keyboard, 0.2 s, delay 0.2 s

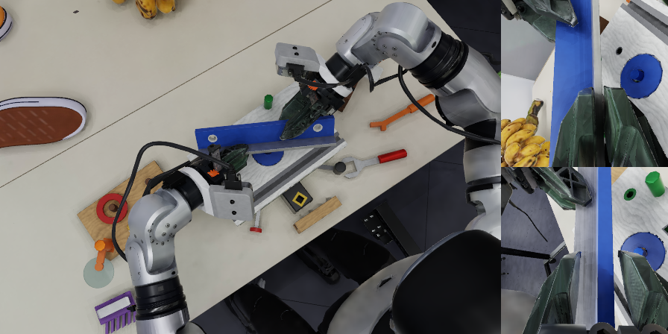R 56 591 212, -63 59 -50, -4 61 79, 29. L -5 605 180, 67 39 63, 10 80 -59, 5. Camera 771, 1 97 25, 100 -1 0

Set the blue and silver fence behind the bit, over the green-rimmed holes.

R> d14 r13 w10 L> x5
